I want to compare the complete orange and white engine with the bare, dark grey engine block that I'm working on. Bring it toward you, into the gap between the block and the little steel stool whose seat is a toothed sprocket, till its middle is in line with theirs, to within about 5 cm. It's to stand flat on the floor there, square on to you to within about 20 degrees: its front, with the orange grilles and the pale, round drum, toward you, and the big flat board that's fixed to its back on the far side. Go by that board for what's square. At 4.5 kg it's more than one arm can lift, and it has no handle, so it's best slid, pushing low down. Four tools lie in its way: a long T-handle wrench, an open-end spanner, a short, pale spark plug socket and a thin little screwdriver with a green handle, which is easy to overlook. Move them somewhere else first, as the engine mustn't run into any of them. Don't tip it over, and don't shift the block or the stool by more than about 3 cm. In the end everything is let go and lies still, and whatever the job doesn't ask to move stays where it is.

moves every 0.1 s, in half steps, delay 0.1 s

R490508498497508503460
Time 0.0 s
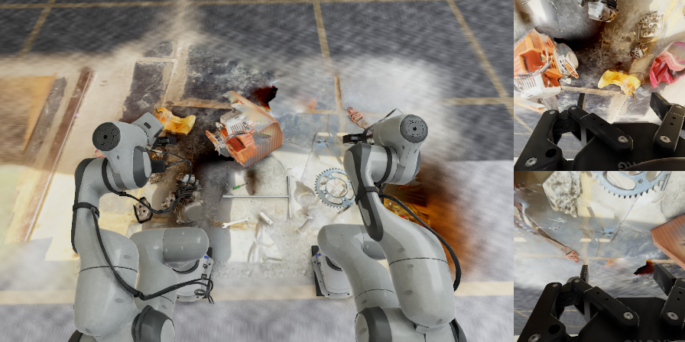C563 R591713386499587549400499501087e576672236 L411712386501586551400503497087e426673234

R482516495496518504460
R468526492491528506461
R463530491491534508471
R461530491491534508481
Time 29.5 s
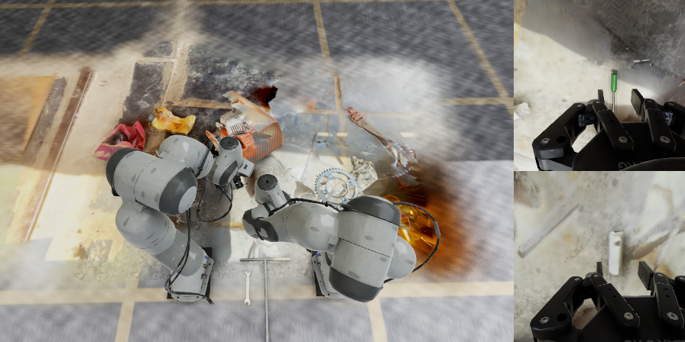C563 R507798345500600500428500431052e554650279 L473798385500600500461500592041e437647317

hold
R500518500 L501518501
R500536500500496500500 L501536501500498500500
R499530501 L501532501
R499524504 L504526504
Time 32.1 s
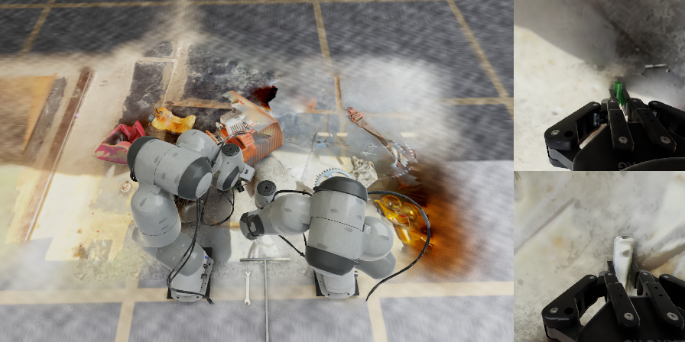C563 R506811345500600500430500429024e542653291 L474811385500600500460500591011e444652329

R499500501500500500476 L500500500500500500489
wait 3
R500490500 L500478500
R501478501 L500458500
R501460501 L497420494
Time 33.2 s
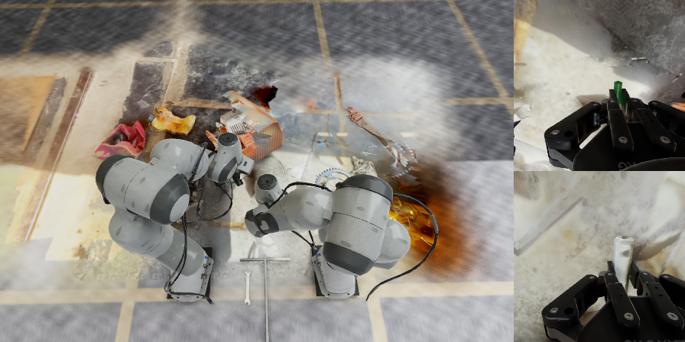C563 R507801348500600500430500429024e552648289 L473791384501600500460500592011e433645310

R507476516 L494460491
R510488521499496501490 L492454491
R515494533500494500490 L489448491
R519492546500494500490 L487424490
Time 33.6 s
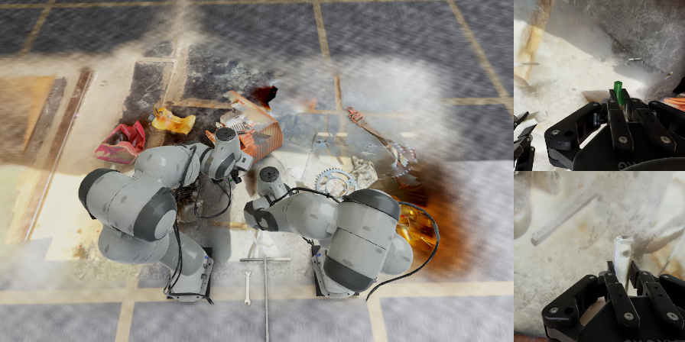C563 R509796353500600500432500427024e553649283 L472781383501600500460501592011e427644301

R509494527 L492448491
R509494527499496501490 L480462500
R514494534500494500490 L467462509499502501490
R521494547500494500490 L455438513
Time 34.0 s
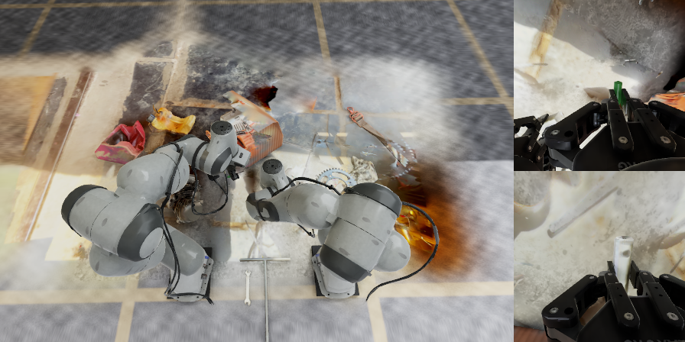C563 R512795360500600500434500425024e553649287 L469770382500600500460500592011e421644291

R519496546499494501490 L446450516500512500490
R516494543499494501490 L442474523501520501490
R518494544500494500490 L436488532500520500490
R508496526 L463490519500510500490
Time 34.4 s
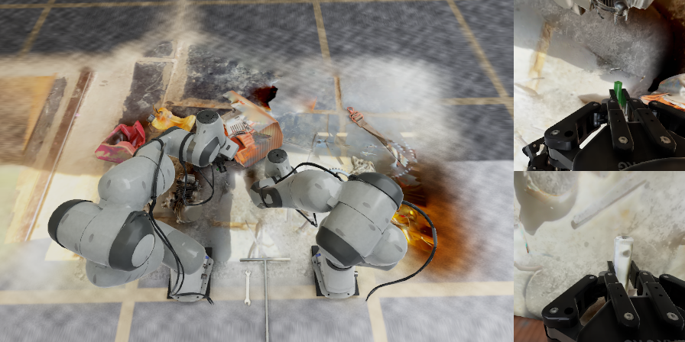C563 R517794369500600500437500422024e553648293 L458761387500600500469500595011e417645286

R510498524500496500490 L463496519499508501490
R512496530 L453502526499514501490
R521494547500494500490 L432500539500514500490
R511496528 L456498523500508500490
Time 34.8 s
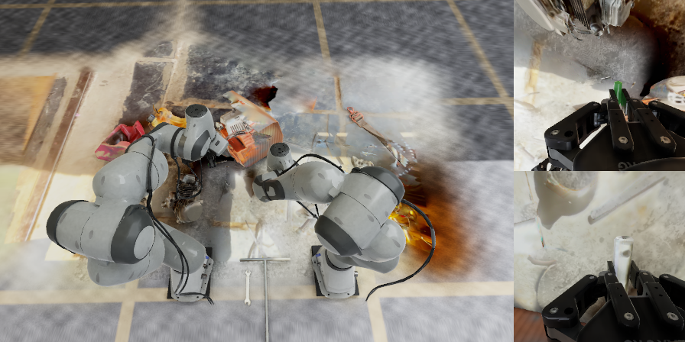C563 R520793376501600501439501420024e554647298 L448761392500600500477500597011e417645288

R511498526 L466500519500508500490
R515498530500494500490 L456500526500512500490
R523496544500494500490 L432500539500514500490
R512498527 L457500525500510500490
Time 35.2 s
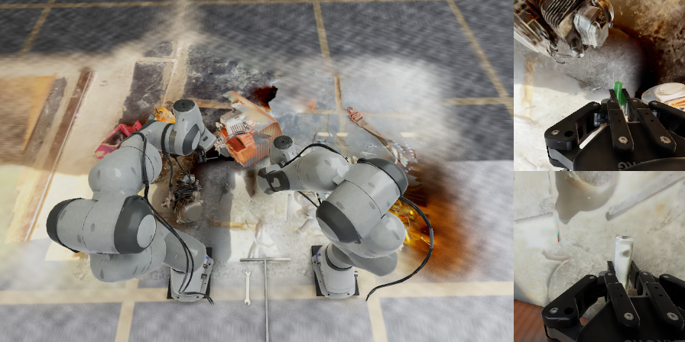C563 R523792383501600500442501418024e557647304 L438760397500600500485500599011e416645291

R514500523500496500490 L466504522500510500490
R518500527501494499490 L454504528500514500490
R528498543500494500490 L432506539500514500490
R530500546497494503490e511504531 L436512537499516501490
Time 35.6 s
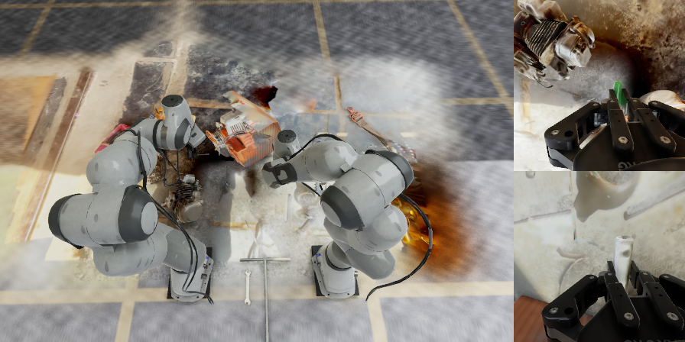C563 R527792389501600500445501417024e560647310 L428761403500600500493500600011e417644295

R533500543499492501490 L446520536500518500490
R528504534500492497490 L453522532500516500490
R529506533501492499490 L456532529500512500490
R536506537500492500490 L459540529500508500490
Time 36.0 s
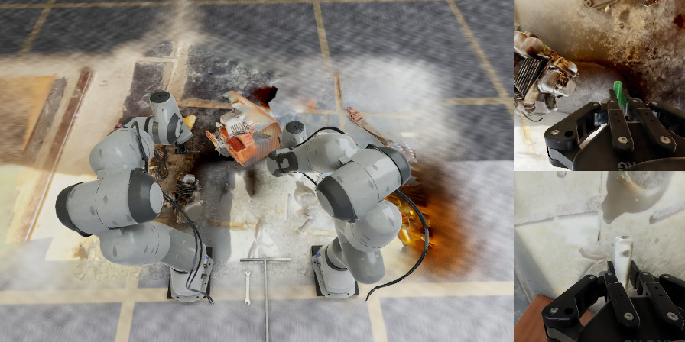C563 R534792397501600500449501414024e559648315 L417765410500600500505500600011e418644304

R535504533 L469536525500506500490
R533504532499494501490 L473542521
R539508535499490501490 L480548519
R535508527 L481540515
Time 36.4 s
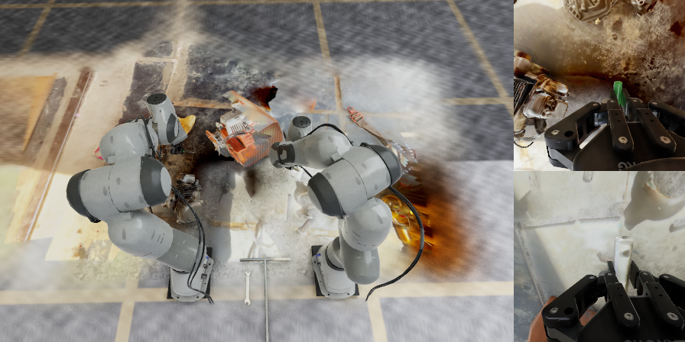C563 R542793404501600500454500411024e554650317 L410773414499600500509500600011e421646313

R532506527499494501490 L488542514
R535508530500492500490 L493540513
R538510525 L491538508
R536508526499494501490 L493542510
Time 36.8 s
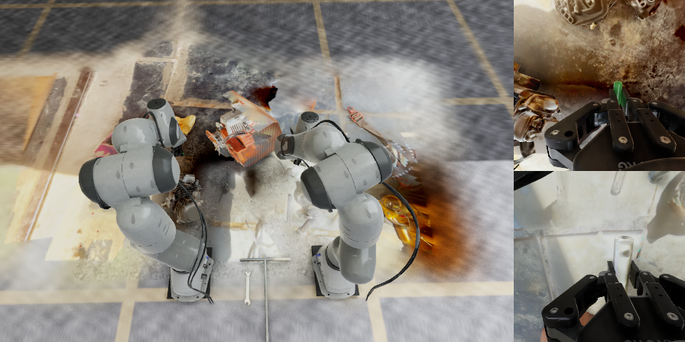C563 R551795410501600500458500409024e551652322 L407782416499600500509500600011e425648322

R535510530500490503490 L500538508
R536510526 L497532506
R534514523500492500490 L498540507
R524520524500488500490e478522529 L501540510
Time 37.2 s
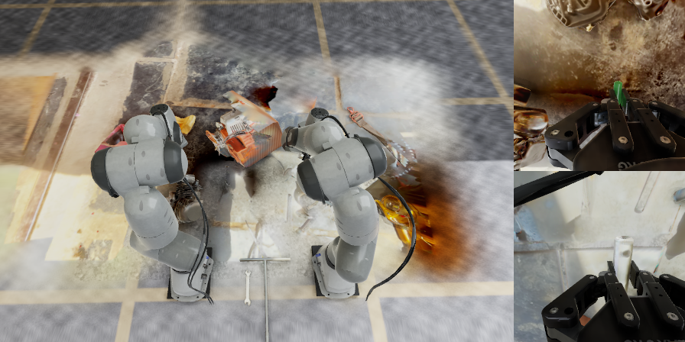C563 R559796416500600500462500407024e550655328 L407790418499600500509501600011e428651330

R538538527500494500490 L496556507
R529542522 L496558510
R504526510 L500532508
R498520507 L498524507
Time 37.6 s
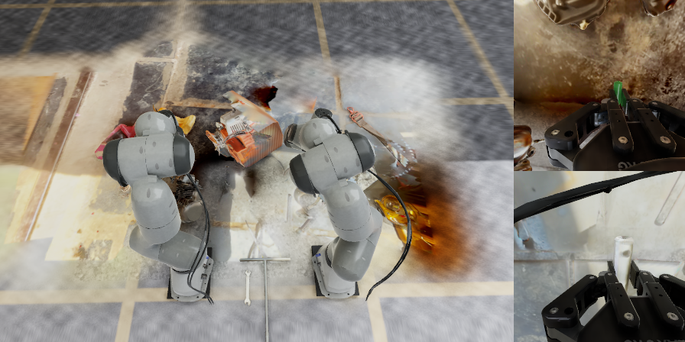C563 R565803420501600499466499406024e546660334 L406801419499600499509501600011e430655338

R499520504 L497524506
R503526503 L500532506
R503520503 L500526506
R499512504 L500516506
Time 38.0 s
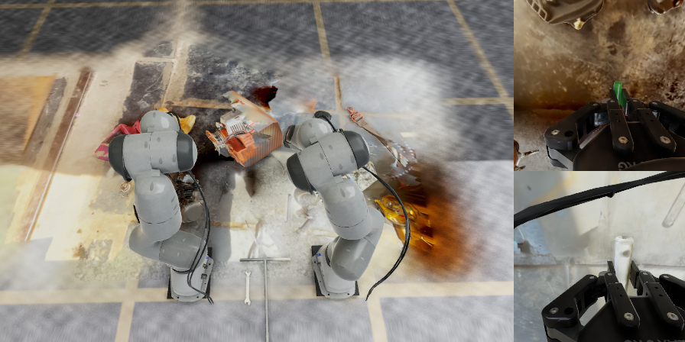C563 R565807420501600499466499406024e545662337 L406806419499600499509501600011e431658342

R499508504 L497512503
R500510503 L499514504
R499510501 L501514504
R499508501 L500514506
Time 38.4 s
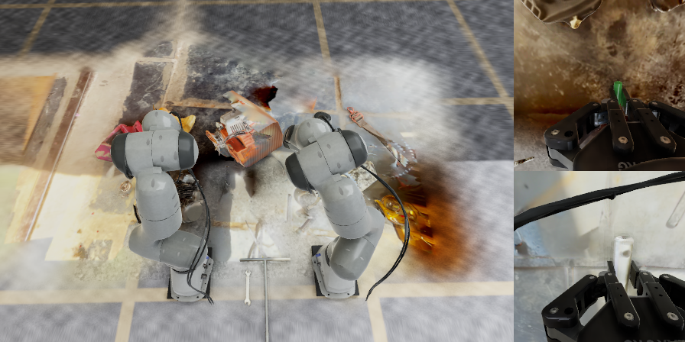C563 R565809420500600499466499406024e544664339 L406809420499600500509501600011e431659345

R500508503 L499512504
R500504503 L497506503
hold
hold
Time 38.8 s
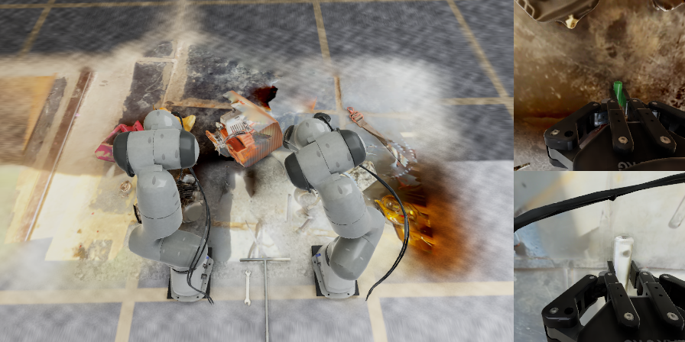C563 R565810420500600499466499406024e544664339 L406811420499600500509501600011e431661347

hold
hold
R500498500500500500522 L500498500501500499535
R500496500500500500522 L500496500501500499535
R499470501500500500522 L501480499500500500534
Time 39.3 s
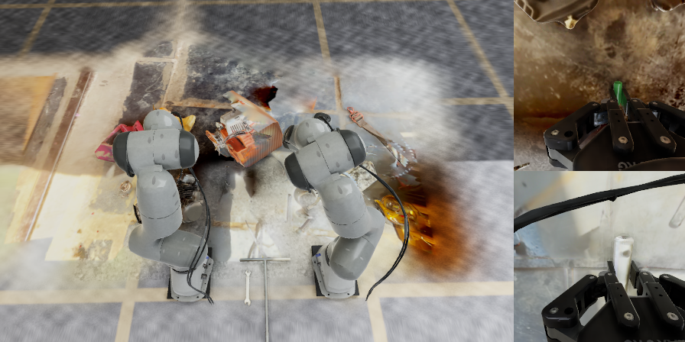C563 R565810421500600500466500406027e544664339 L406811420500600500509500600016e431660346

R500444503500500500515 L503464500500500500525
R494428514501496501505 L503444500497498500516
R494434525501492501500 L501434499497498500507
R492462535504482504500 L503432500
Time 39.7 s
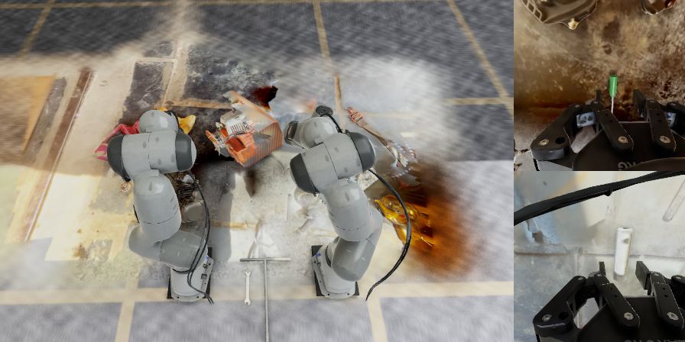C563 R564799424499600501468501405046e547660335 L406803421500600500508500600046e430657341

R490482535507472510500 L506432503
R489496544510468513500 L508436509
R488496554513468513500 L514434517
R478496560513468513500 L518446524497508497500
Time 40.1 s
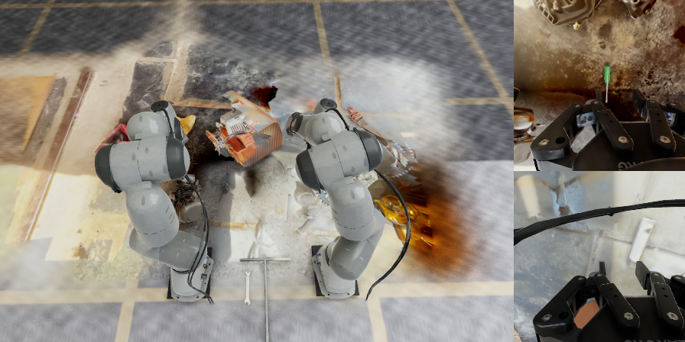C563 R562795432492599506488505401045e551659336 L408788423500600500508500600046e428652332

R478502558510468513500 L518460524496514493500
R476502559510468513500 L518474527493518487500
R471500562511466514500e497526537 L522478531492520486500
R464500560513468513500e492530535 L526480539492520486500
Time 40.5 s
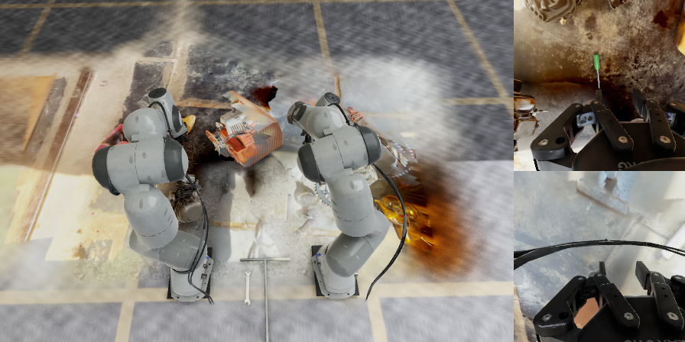C563 R557794444481598511512514402045e553663343 L412780428506600497519502598046e427651331

R459502562511468511500 L530482543493520484500
R477502536507482507500 L519490526496512490500
R475500535506482509500 L517492526496510493500
R463500539507474510500 L524490530496514490500
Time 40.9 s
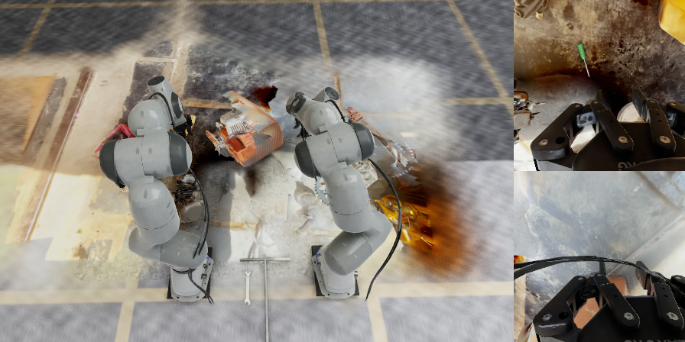C563 R550794454472595514529522407045e552668349 L417777435514599492531504595046e428655337

R461502543506480509500e484532527 L524488533496512490500
R467508543507482507500e480538528 L518492533494514491500
R458504543508476509500 L521490530495516489500
R458498540506480509500 L521488530493512490500
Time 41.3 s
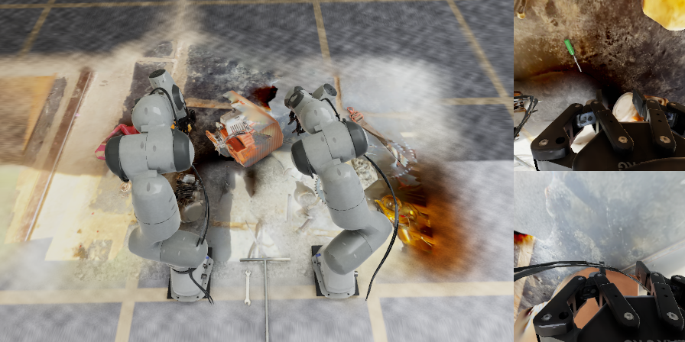C563 R542795463464592513543529414045e550673354 L422774440519597487541504591046e429658343

R467502541506478509500 L515494530494514491500
R457502542510474510500 L518494530495518489500
R460502536508480509500e484538521 L515494527496512490500
R463506533504486504500e476544521 L509496527494510491500
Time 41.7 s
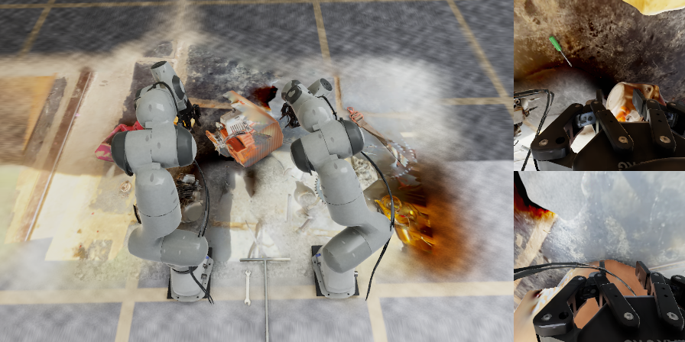C563 R533795471456589512554537425045e550680359 L426772446525595481551503586046e428663349

R451502536504486504500 L514496526496514490500
R446498542504486504500 L515494530494514491500
R451504539501490504500 L515498538496510493500
R450506537501494504500 L518498544497508494500
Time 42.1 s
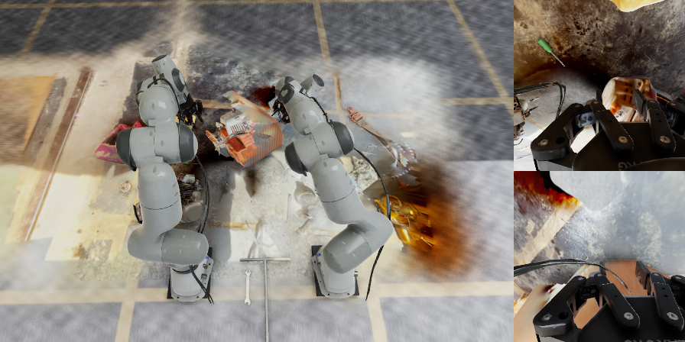C563 R523795478452587510561541432045e547689363 L428772452528593476559502581046e427669356

R439502540501494504500e480558519 L519498551497508494500
R460504525e479544510 L511500534497504497500
R466504522500496500500 L507502530496504496500
R464500524501496501500 L507502527497506494500
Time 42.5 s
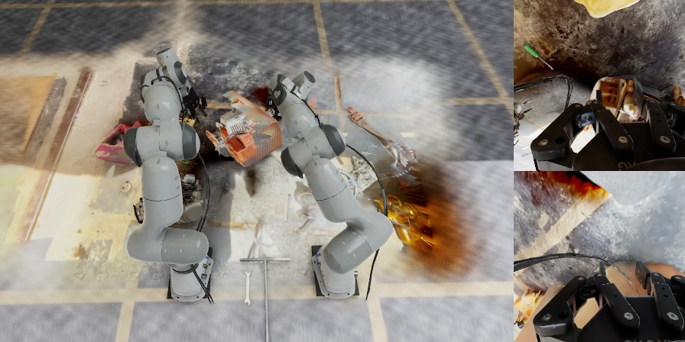C563 R512796484450586509562543435045e544698367 L431771460530592474563502578046e426678363

R456498526501494501500 L509502533497506494500
R466504522 L507506527497504497500
R479502515 L504500518
R483498511499498501500 L503500514499504499500
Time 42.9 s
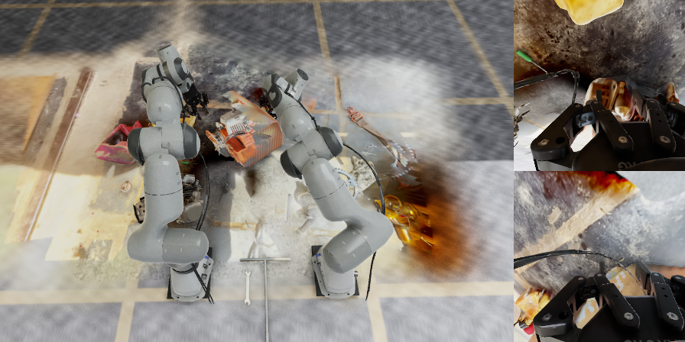C563 R504797489449585509564545437045e544705369 L433772465532590471566501575046e425686368

R486500508 L503502511
R489504511500498500500e497528506 L503504511
R489502508e494526503 L501502510499502499500
R487500507 L503500509
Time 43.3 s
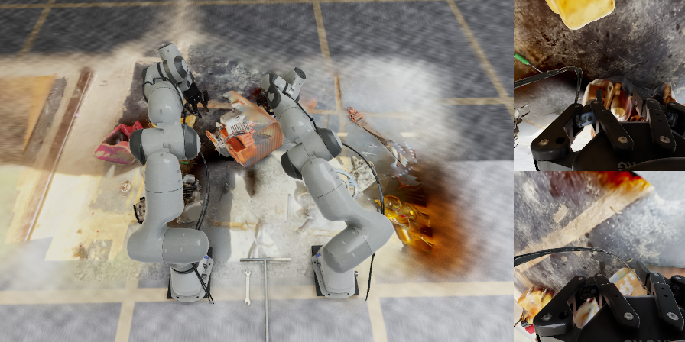C563 R501797491448585508564545438045e545709370 L433772467532590471567500574046e424690371

R490500507500500500500 L501502510
R491500508 L501504510499502499500
R496502504 L503502506
hold
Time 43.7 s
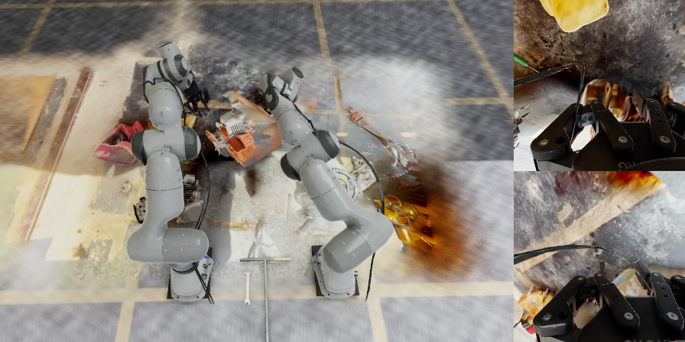C563 R499797492448585508565546439045e545712371 L434772469533589470568500573046e423694372

hold
hold
hold
hold
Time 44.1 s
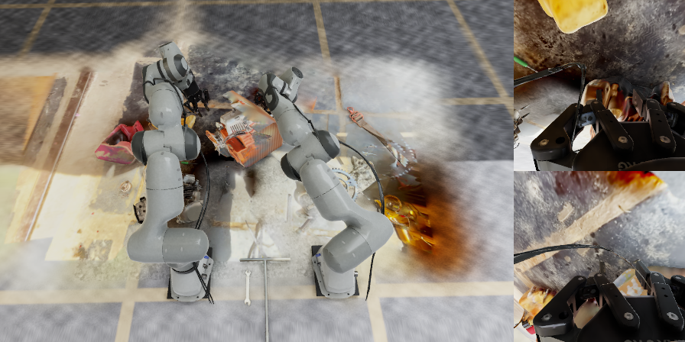C563 R499797492448585508565546439045e545713371 L434772469533589469568500573046e423695373

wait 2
R509504492496500496500 L506518489
R519508485493500493500 L509534478499500499500
R526512478490500490500 L515552466497500497500
R526512475490502490500 L515554463
R526512475490502490500 L512554466497500497500
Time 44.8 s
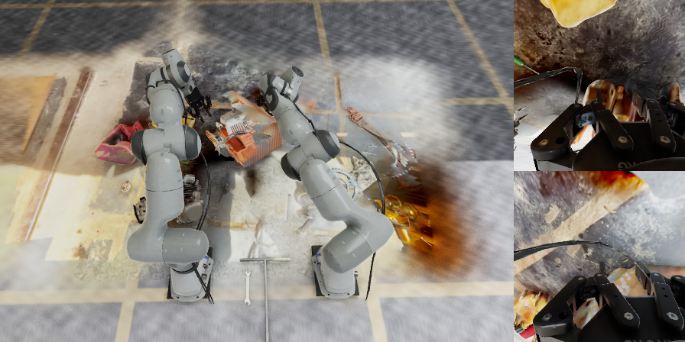C563 R503799489452588504566539436045e545712371 L436780464534588467568501573046e424692371

R523510478492502491500 L512548469
R516508485493500493500 L506530480500500497500
R513506487496500493500 L506524486
R511506489496502493500 L504522487
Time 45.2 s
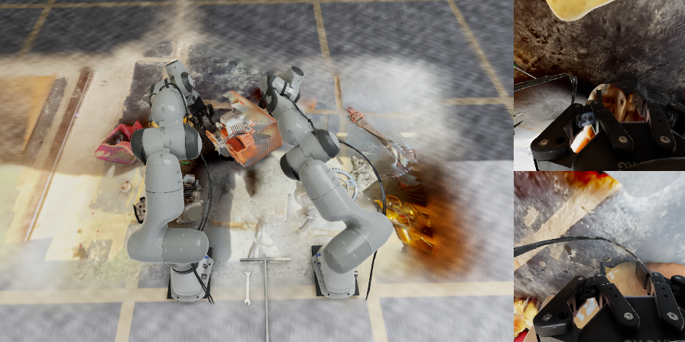C563 R507801485457590499568531434045e544710370 L438789459535587466568501573046e425689370

R513508487494502494500 L506528489
R511506489 L504524490
R509502494 L501512496
R507502496499500499500 L501508496e489498500
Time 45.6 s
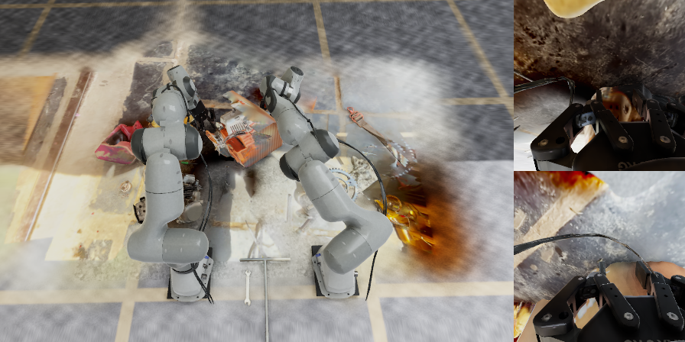C563 R509802483460592496568527432045e543710370 L439793457535587466568501573046e426688370

R504502496499500496500 L501510496e489500500
R506504494 L500514494
R506504494497500497500 L500514494
R507506493 L503514497
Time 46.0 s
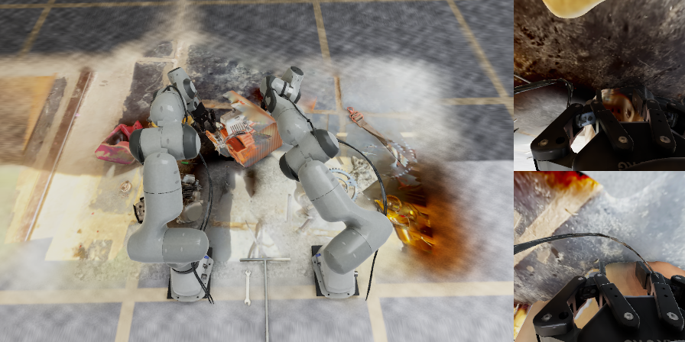C563 R510802482461592495569525432045e543709370 L439795456536587466568500573046e425688370

R506502497 L500510497
L499504499
hold
hold
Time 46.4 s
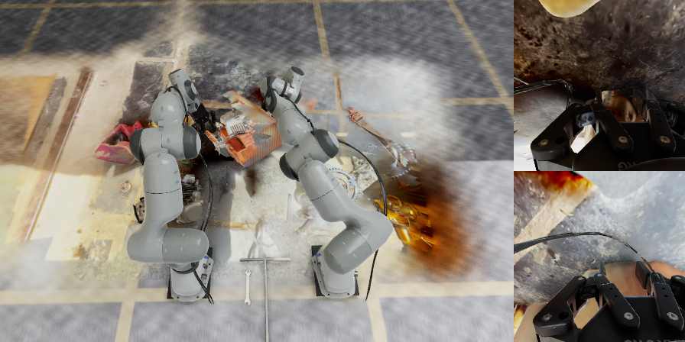C563 R511803481462592494569524431045e543709370 L440797456536587466568501573046e425688370

R496500496500500497460 L504498504499500499460
R493502493500500497460 L508496509497500497460
R492502489500502497460 L513496513497500497460
R493500490500502500467 L511496514497500497466
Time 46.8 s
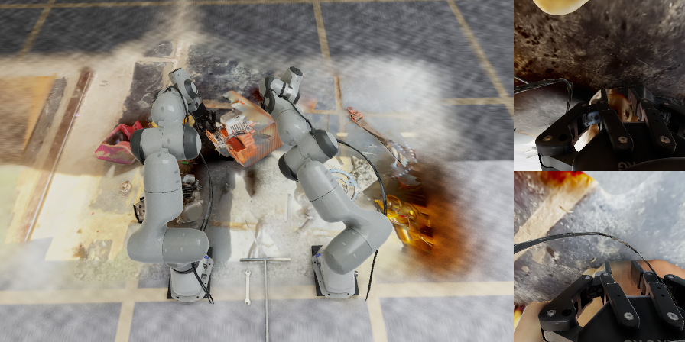C563 R510803480463593494569523432027e542709369 L441796457536587466568500573029e425689370

R496498490500502500477 L508496511497500497476
R494498494500500500487 L507496510499500499485
R494502491 L508498503499500499495
R492502489 L511500495
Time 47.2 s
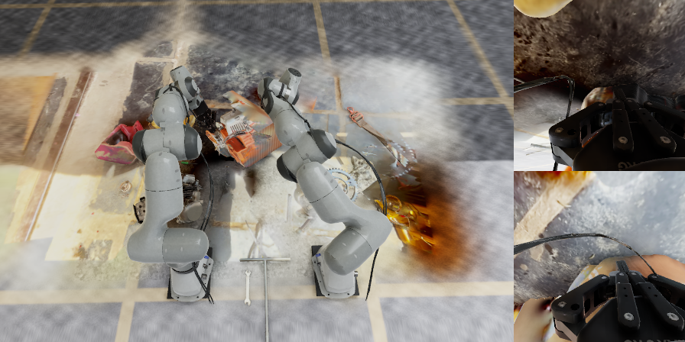C563 R509803479463593494569523431000e540707367 L443795459537586465568500573000e425693372

R492502489 L509500492
R490502487 L511500489
R488502484 L513500487
R486502483 L514500486
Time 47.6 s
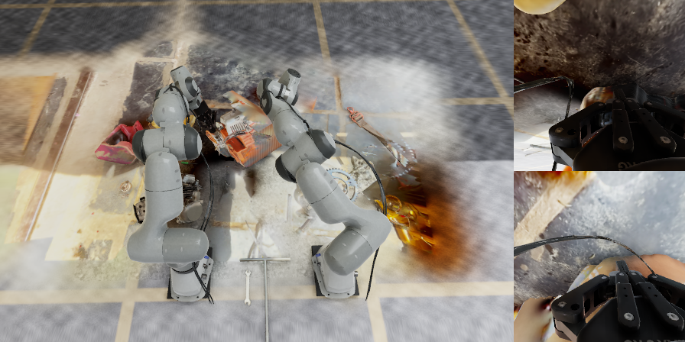C563 R509803478464593496568524431000e539706367 L443795459537586465568500573000e425692371

R485502481 L514500483
R483502480 L513500479497498500500
R483500480494496503500 L513498476e493478490
R482500479494496503500 L513498476e490480490
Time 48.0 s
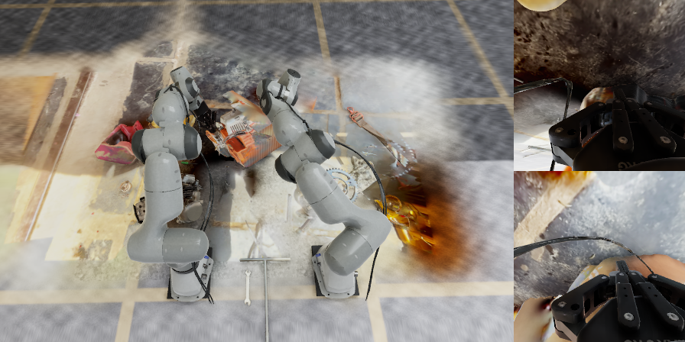C563 R509802478464593497569524431000e539706366 L443795458537587467567500574000e425690371

R482500479494496503500 L513496476496498496500
R481502480494496503500 L514496478496498496500
R481502480494496503500 L513494476
R481502480494496503500e506492500 L513494476497498497500
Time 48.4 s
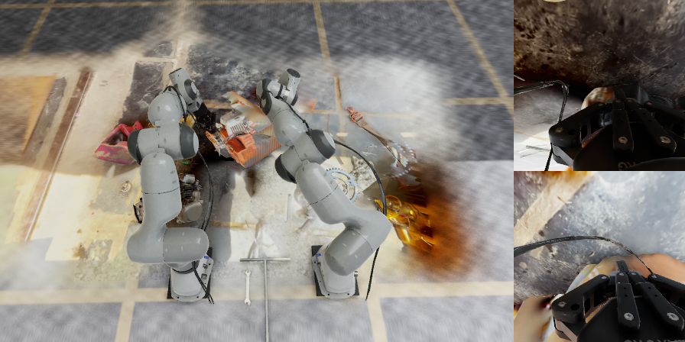C563 R508802478464593496570524432000e539705366 L442795456538587467566500575000e423687369

R479504481494496503500e506492500 L514494478
R479504481494498503500 L514494478
R479504481494498503500 L514494478494498497500
R479504481 L514494478496498496500
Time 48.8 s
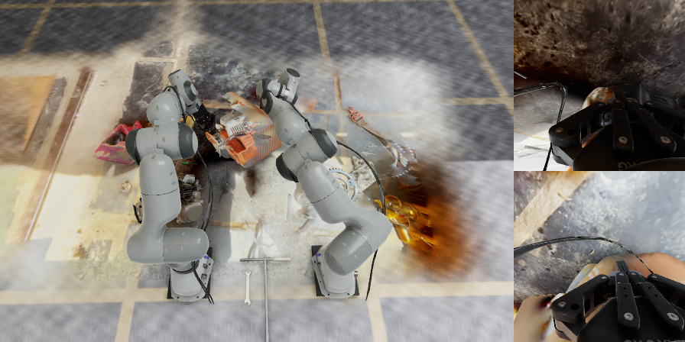C563 R508802477464593495570523433000e540704367 L442795455538587468564500577000e423685368

R478504480494496503500 L516494476
R478504480494496503500 L516496476496498496500
R476506481494496503500 L517496478
R476506481494498503500 L517496478
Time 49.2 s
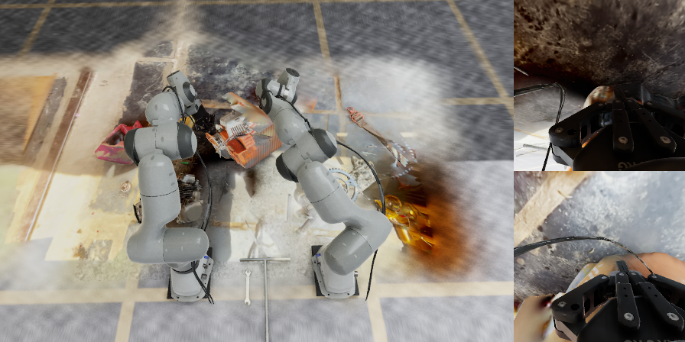C563 R508802477465593494571523434000e540704366 L441795453539587469563500578000e423683367

R475506480494496503500 L516496476497498497500
R475506480494496503500 L517496475
R475506480494496503500 L517496475497498497500
R475506480494498503500 L519498476
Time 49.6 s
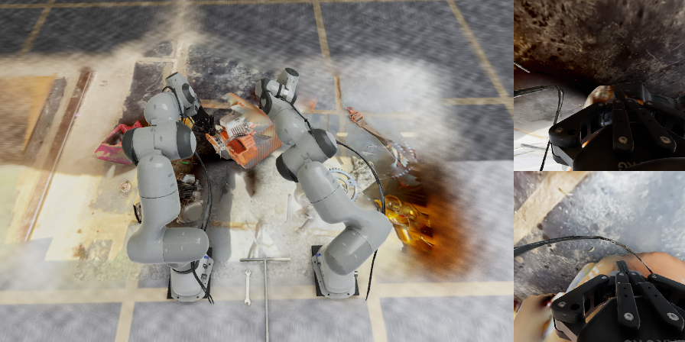C563 R507802477465593493572523435000e540705367 L441795451539587470561500579000e423681365

R475508480494498503500 L519498479496498496500
R473508478494498503500 L519498476496498496500
R472508477494496503500 L519498473494498497500
R472508477494496503500 L519498473
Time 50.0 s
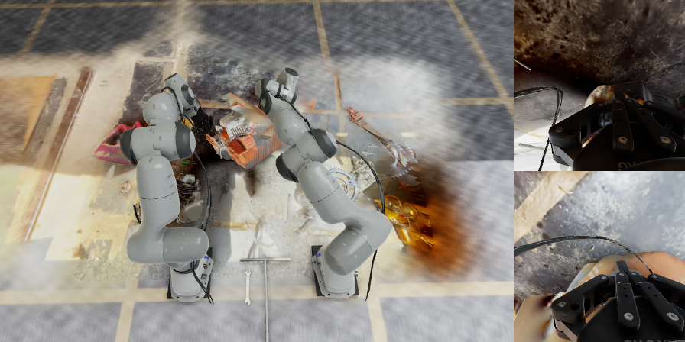C563 R507801476465593493573522435000e540705366 L441795450540587471560500580000e423679364

R472508477494496503500 L520498475496498496500
R472508477494498503500 L522498476
R472508477493496504500 L520498475496498496500
R472510477493496504500 L522498476
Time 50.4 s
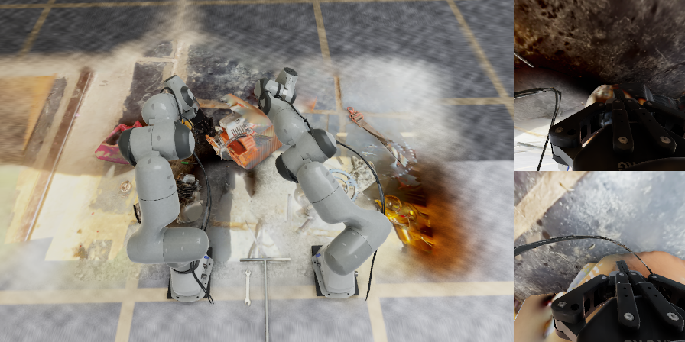C563 R506801476465594493573522436000e540705366 L441795448541587471558500581000e423677363

R472510477493496504500 L522498476497498497500
R500500500500500500500 L500500500500500500500
L500500500
hold
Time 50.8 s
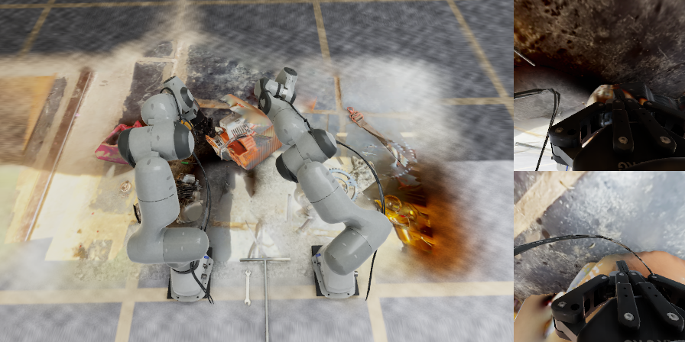C563 R506801476465593492574522436000e540705367 L441794447541587472557500582000e423676362

hold
hold
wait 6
R497504506500500503500 L500502508
R497506511499502504500 L500502517499504499500
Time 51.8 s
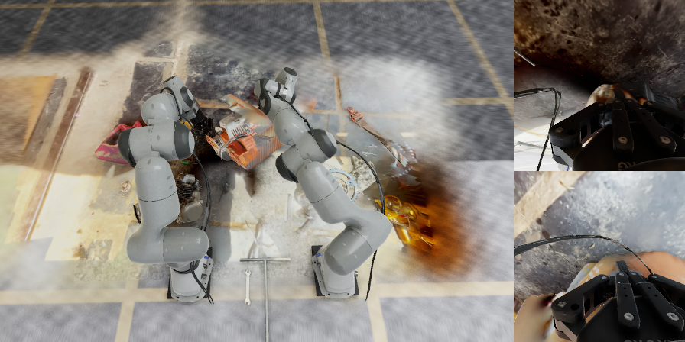C563 R506801476465593492574522436000e540705367 L441794447541587471558500582000e423677363

R488510514498504507500 L505504523499508499500
R484512515497504508500 L510504524499510499500
R480510511497504508500 L512502519499508499500
R477510505498504507500 L517500514499506499500
